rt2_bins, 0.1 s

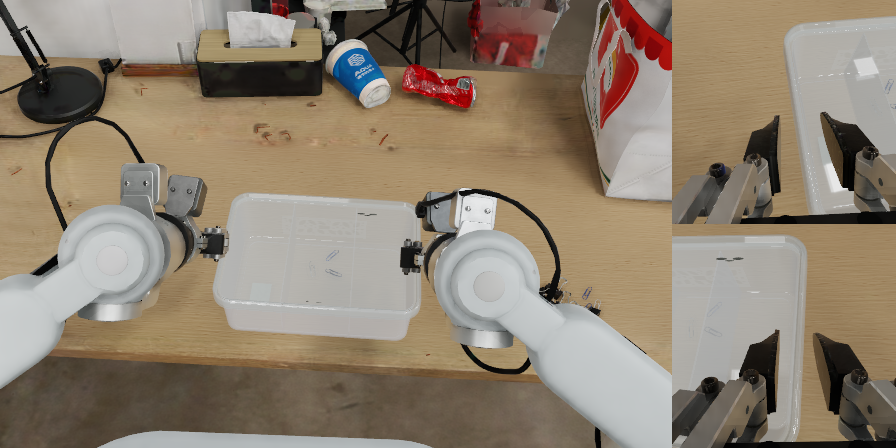R 605 -118 127, 67 9 -74, 4 -100 -9, 25. L 615 161 128, 66 -13 -74, -10 -99 9, 27. Camera 8 -15 865, 66 1 -75, 4 -100 1

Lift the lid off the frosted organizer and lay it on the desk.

0 129 127 126 128 127 128 192 128 128 126 128 128 128 191
